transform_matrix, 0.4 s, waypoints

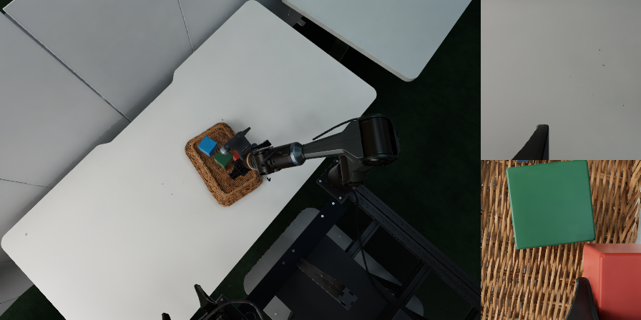R 277 -129 131, 33 -1 -94, -10 -99 -2, 49. L 127 275 296, 80 -18 -57, -15 -98 9, 97. Camera 154 29 1018, 14 -16 -98, -75 -66 0
right matrix: 0.938 -0.099 0.332 0.277 -0.101 -0.995 -0.012 -0.129 0.332 -0.022 -0.943 0.131; gripper: 0.049
left matrix: 0.577 -0.154 0.802 0.127 -0.014 -0.984 -0.179 0.275 0.817 0.092 -0.570 0.296; gripper: 0.097

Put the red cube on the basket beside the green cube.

right matrix: 0.946 -0.024 0.323 0.271 -0.026 -1.000 0.003 -0.104 0.322 -0.012 -0.947 0.124; gripper: 0.005
left matrix: 0.577 -0.152 0.803 0.127 -0.013 -0.984 -0.178 0.275 0.817 0.092 -0.569 0.296; gripper: 0.098
